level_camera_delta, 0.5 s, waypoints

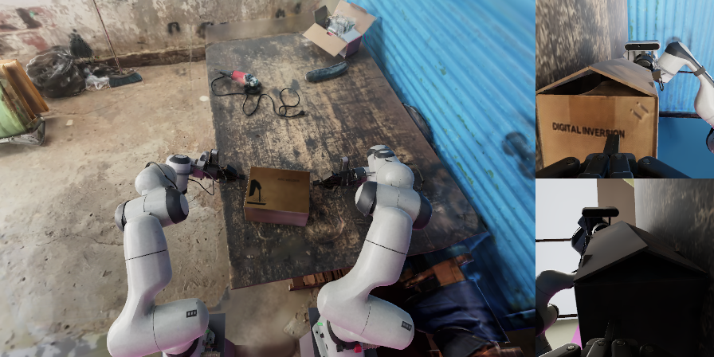R 234 1103 710, -99 12 -11, 12 99 -1, 0. L -113 1104 743, 98 12 -15, 12 -99 -1, 0. Camera 1202, 1 83 55, 100 -1 0

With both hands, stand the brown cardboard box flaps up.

R485497499500500500501 L519496497500502500500
